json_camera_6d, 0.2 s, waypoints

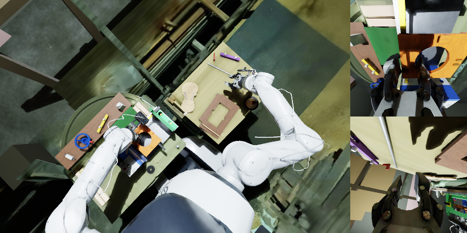R 326 -218 1062, -37 -26 89, -34 93 13, 33. L -213 90 973, 11 -3 99, 73 68 -6, 39. Camera 1132, 0 -10 -99
{"right": {"position": [0.326, -0.218, 1.062], "rotation": [0.864, 0.252, 0.435, -0.338, 0.932, 0.131], "gripper": 0.033}, "left": {"position": [-0.213, 0.090, 0.973], "rotation": [0.672, -0.734, -0.095, 0.732, 0.678, -0.063], "gripper": 0.039}}

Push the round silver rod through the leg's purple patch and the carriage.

{"right": {"position": [0.354, -0.234, 1.066], "rotation": [0.864, 0.324, 0.385, -0.377, 0.924, 0.069], "gripper": 0.034}, "left": {"position": [-0.213, 0.090, 0.973], "rotation": [0.672, -0.734, -0.095, 0.732, 0.678, -0.063], "gripper": 0.000}}
